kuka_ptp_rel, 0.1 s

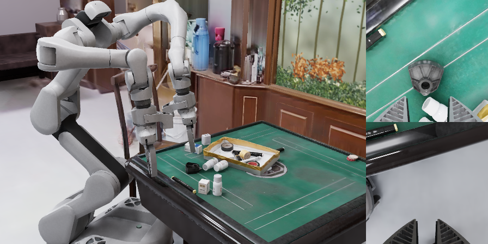R joints 63 -80 -117 -117 74 -79 11, 446 -390 150, 14 -4 -99, 62 -78 11, 22. L joints -65 -3 131 -91 -26 9 -52, 478 -54 115, 16 7 -99, -36 93 0, 49. Camera 1032 -1661 847, -33 88 -34, 94 35 0

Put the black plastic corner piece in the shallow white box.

R: GRIP(23.4)
L: PTP_REL {A1 0.12, A2 -0.08, A3 0.00, A4 -0.03, A5 -0.02, A6 0.43, A7 0.18}
L: GRIP(52.1)
